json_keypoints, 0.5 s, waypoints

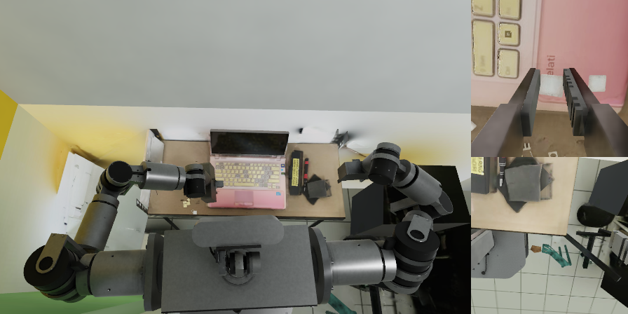R 298 -440 248, 1 1 -100, 2 -100 -1, 78. L 338 71 46, 1 -21 -98, -100 -4 0, 16. Camera -29 14 1351, 37 -3 -93, -4 -100 1
{"right": {"points": [296.5, -441.9, 367.9, 296.8, -391.4, 248.6, 298.6, -489.1, 247.3]}, "left": {"points": [336.8, 96.6, 163.1, 319.8, 70.8, 45.7, 356.0, 72.0, 45.8]}}

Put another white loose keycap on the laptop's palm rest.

{"left": {"points": [336.6, 96.4, 151.1, 322.2, 70.6, 33.8, 352.7, 71.8, 33.8]}}
